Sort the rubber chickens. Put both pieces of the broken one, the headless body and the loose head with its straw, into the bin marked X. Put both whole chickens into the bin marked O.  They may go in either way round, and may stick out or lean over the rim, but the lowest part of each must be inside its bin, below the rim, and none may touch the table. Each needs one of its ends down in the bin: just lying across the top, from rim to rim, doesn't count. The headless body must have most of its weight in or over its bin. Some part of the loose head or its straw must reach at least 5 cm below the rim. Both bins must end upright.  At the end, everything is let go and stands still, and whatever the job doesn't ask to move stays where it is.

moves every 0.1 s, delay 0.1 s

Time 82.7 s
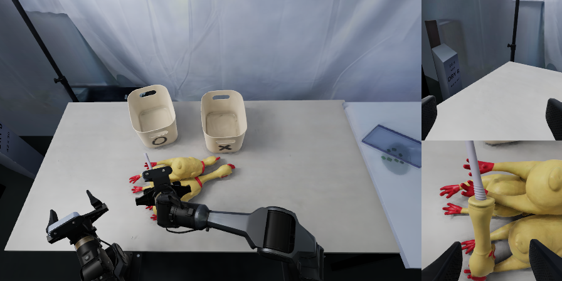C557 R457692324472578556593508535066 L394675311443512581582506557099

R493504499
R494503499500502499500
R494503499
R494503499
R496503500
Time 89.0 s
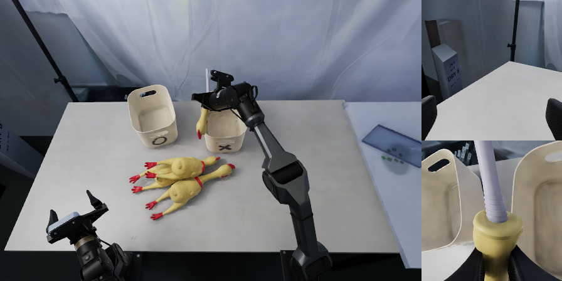C557 R496671398454575548589543518022 L394675311443512581582506557099

R515499519501500506490
R512498515501499506490
R508498512501499505490
R507498510501499505490
R506498508501499505490
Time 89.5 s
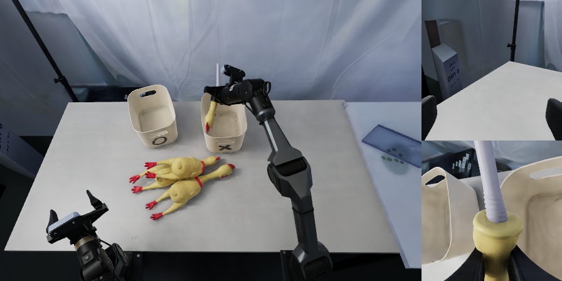C557 R503672405451572550587547517022 L394675311443512581582506557099

R504498506501499504490
R502497506501499504490
R501498505501499504490
R501498504501499503490
R501497504501498503490
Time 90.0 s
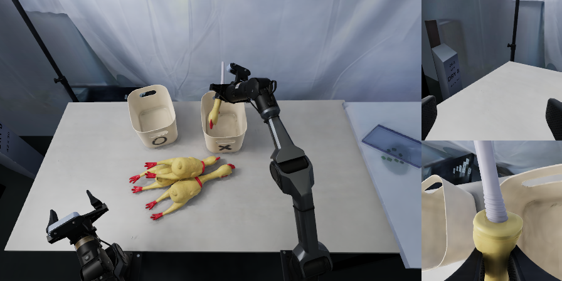C557 R507673409449570550585550516022 L394675311443512581582506557099

R500497504501499503490
R498497501500499503490
R496497498
R495497497
R495497497
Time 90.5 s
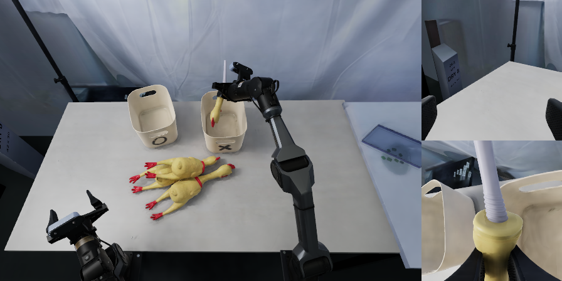C557 R508673410449569551585551516022 L394675311443512581582506557099

R495497497
R496498497
R497499498
R498500498
hold
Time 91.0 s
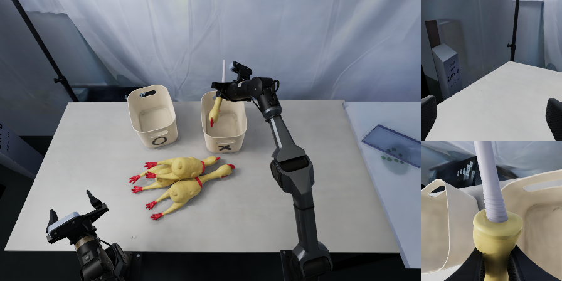C557 R507673410447568551583552517022 L394675311443512581582506557099

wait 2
R498515501500499497490
R496529504500498495490
R495529505501499495490
R494531507502498493490
R492537507503498492490
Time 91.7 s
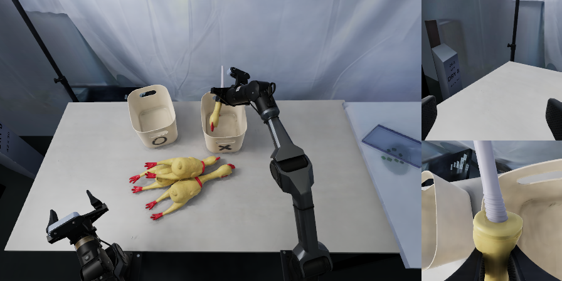C557 R506681410449571548585549518022 L394675311443512581582506557099

R491540506503497491490
R492544507503497490490
R493543507503496491490
R495540506503497492490
R498530506503498494490
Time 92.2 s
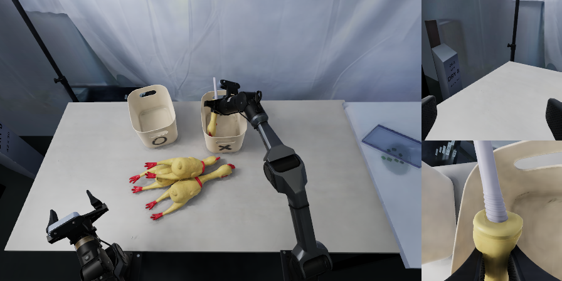C557 R502698410454576546589540524022 L394675311443512581582506557099

R499524505503498495490
R499520505502498496490
R499518505502498496490
R500517504502499497490
R500513504502499497490
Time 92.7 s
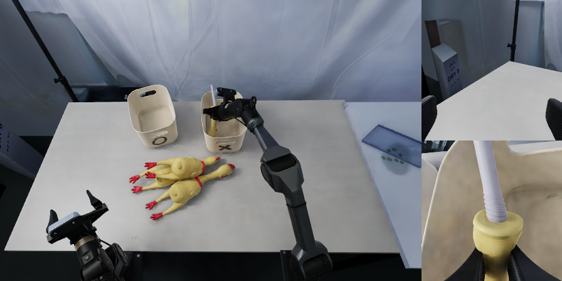C557 R501707411455578545589536527022 L394675311443512581582506557099

R500510504502499498490
R500510503502499498490
R499510504502499498490
R499511504
R499509503
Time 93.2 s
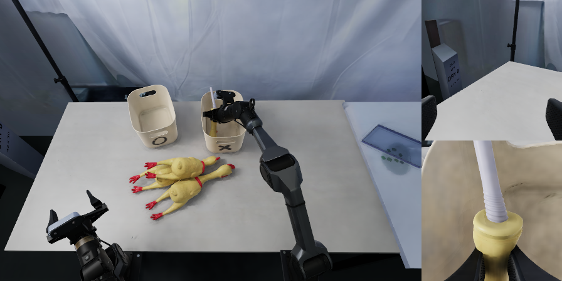C557 R501710411456578544590534529022 L394675311443512581582506557099

R499505503502500499525
R500502502502500499525
R500502502501500499518
R500501502
hold
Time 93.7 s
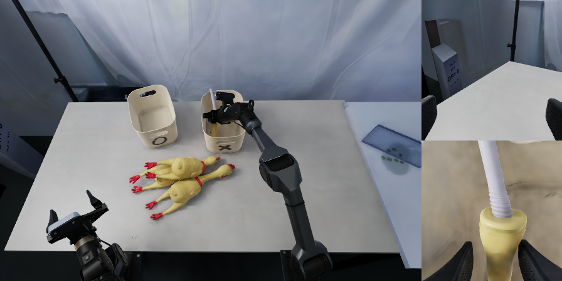C557 R501711412456578545590533529045 L394675311443512581582506557099

hold
hold
hold
hold
hold
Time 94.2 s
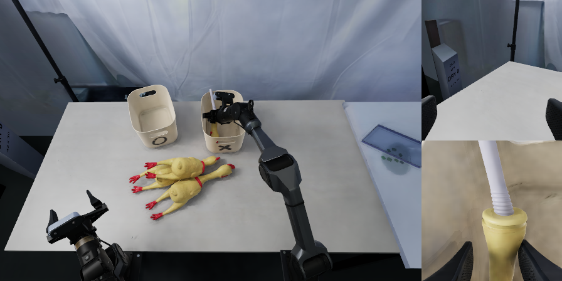C557 R501711412456578545590533529045 L394675311443512581582506557099

hold
hold
R503485496
R507470492
R510451486500499500500
R514436482
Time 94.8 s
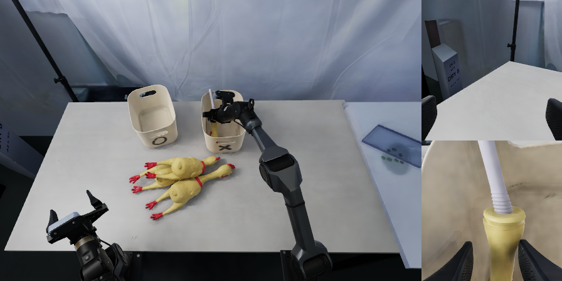C557 R502705410456578545590533530045 L394675311443512581582506557099

R509439474502494495500
R502447466503488491500
R492464462504483488500
R486477460504481486500
R481488459504479486510
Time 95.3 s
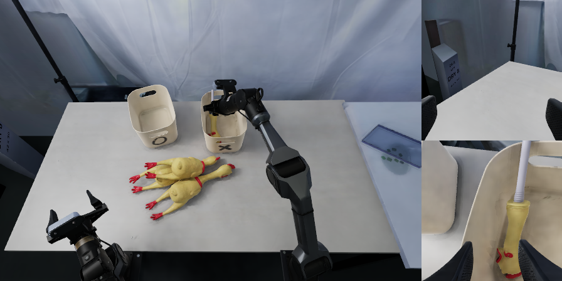C557 R502684400458580543587522544045 L394675311443512581582506557099

R480495460503479485510
R481498461504479486513
R482499462504480486509
R482500463505480486512
R482500463505480486509
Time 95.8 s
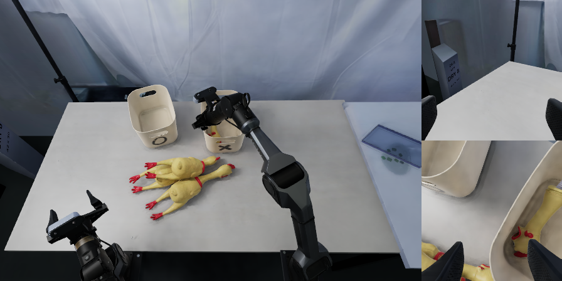C557 R493683386462585536572504569067 L394675311443512581582506557099

R482502463504480486513
R482503463504479486509
R482505463504479486512
R483506463505480486509
R483507464505480487513
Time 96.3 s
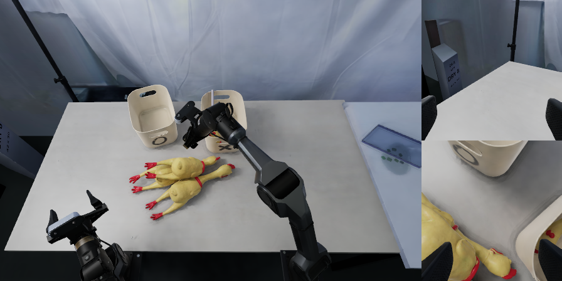C557 R484683374467589532551489585085 L394675311443512581582506557099

R483507465505480487509
R483509466505480487507
R484510467505480487500
R491507477504486491500
R493507480504488491500
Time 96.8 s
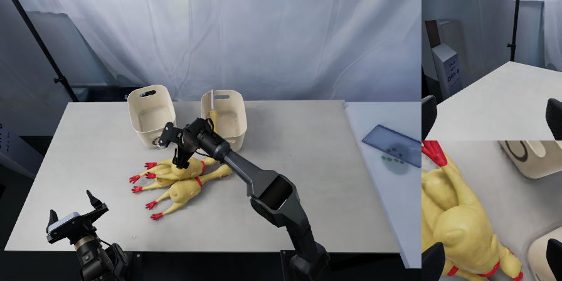C557 R474687361474592530520475595099 L394675311443512581582506557099

R493508482503489491500
R492508483504488492500
R496507487502491494500
R497509489501493494500
R497509491501494495500
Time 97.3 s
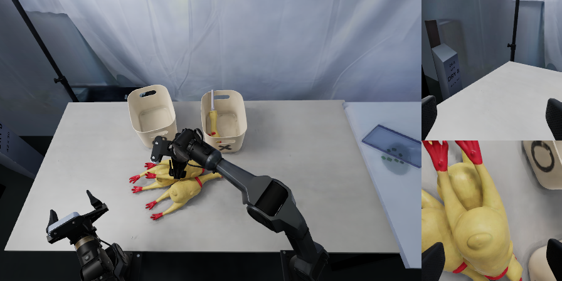C557 R470688355476592531505469595099 L394675311443512581582506557099

R498509492501494495500
R498510492501494495500
R498510492501495495500
R498510493501495495500
R498510493501495495500
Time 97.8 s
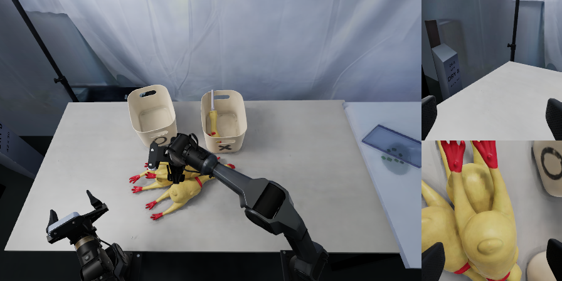C557 R467689353478592532497467594099 L394675311443512581582506557099

R499509494500496495500
R501508496500497496500
R502506498499499497500
R503504499
R503503499
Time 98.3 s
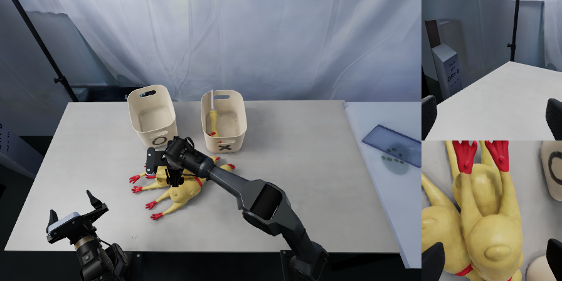C557 R466691351480593532492466594099 L394675311443512581582506557099

R503503499
R503503499
R503502499
R502502500
hold
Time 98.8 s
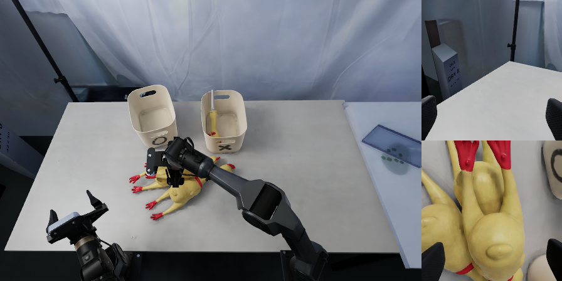C557 R467691351481593531492467594099 L394675311443512581582506557099

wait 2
R496514505500499501500
R491527509500498501500
R491526509
R490530511499498501500
R489533512
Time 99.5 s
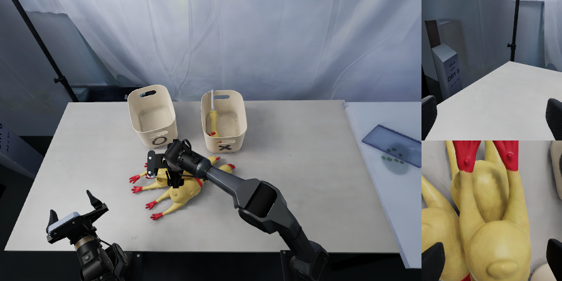C557 R465700353482594530489467594099 L394675311443512581582506557099

R489529511499499503500
R490523510500499504500
R491513507500500504500
R493509505500500503500
R495505502500500502460
